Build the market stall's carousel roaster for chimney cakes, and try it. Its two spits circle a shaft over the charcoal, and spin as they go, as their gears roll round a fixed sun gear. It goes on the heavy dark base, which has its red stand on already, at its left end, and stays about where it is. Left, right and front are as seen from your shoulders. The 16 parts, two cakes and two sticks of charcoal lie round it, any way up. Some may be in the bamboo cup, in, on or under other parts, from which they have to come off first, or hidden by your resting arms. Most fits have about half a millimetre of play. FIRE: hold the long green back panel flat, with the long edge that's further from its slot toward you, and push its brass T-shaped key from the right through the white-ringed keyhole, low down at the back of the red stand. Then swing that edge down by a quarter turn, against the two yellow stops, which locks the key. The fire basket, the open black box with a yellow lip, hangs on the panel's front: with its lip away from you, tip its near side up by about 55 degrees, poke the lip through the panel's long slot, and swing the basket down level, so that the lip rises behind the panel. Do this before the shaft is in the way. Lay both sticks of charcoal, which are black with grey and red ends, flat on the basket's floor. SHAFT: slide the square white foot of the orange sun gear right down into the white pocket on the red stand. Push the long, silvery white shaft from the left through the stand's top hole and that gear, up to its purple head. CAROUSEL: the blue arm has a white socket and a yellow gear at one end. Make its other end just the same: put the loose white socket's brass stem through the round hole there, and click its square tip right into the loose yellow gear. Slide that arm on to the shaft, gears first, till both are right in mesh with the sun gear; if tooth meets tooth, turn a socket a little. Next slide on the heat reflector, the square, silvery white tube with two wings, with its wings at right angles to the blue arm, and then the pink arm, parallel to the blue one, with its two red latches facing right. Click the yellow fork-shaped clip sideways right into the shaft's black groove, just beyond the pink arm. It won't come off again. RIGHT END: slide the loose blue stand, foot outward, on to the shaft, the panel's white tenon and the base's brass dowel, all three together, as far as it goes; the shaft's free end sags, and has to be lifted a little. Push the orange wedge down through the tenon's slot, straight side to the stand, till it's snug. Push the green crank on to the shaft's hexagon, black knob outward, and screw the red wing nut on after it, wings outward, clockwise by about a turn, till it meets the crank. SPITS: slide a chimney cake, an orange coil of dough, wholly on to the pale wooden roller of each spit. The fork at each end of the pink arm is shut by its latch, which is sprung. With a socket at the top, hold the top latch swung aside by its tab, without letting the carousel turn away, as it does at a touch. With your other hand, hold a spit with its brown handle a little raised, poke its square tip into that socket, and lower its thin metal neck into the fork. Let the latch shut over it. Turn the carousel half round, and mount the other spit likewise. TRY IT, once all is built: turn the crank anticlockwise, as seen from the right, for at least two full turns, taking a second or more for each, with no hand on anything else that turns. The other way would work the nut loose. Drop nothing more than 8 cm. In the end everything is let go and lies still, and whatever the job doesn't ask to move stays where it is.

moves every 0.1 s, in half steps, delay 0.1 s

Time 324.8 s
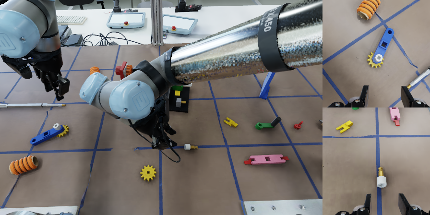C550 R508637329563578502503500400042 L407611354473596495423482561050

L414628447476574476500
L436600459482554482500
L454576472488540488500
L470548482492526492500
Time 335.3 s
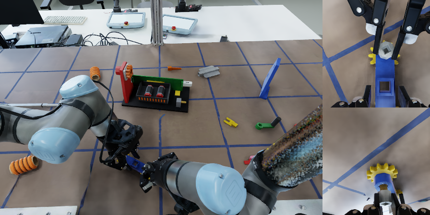C550 R485642306450575544432497427020 L474649313529594484453499412042

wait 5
R500502500
R500506500
R498510500
R498512500
R498512500
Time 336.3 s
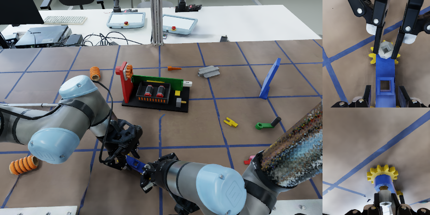C550 R486642306450575544432497427020 L474649313530594484453500412042

R498512498
R498508500
R500506500
hold
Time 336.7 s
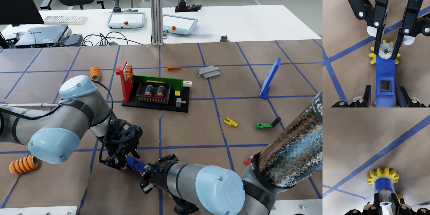C550 R486644306450575544432497427020 L473649313530594484453500412042

hold
hold
hold
R500504498
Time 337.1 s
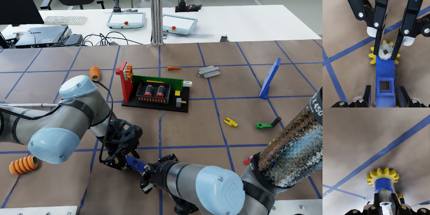C550 R485644306450574544432497427020 L473649313530594484453500412042

R500506498
R500506498
R500506498
R500506498
R502506498
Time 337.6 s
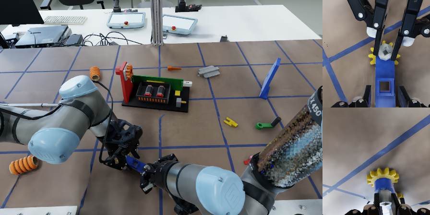C550 R485644306450574544432497427020 L474649313530594484453500412042

R502506498
R502506498
R502506498
R502506498
R502506498498500498516
R502506498498500498516 L500498500
R502506498498500498516
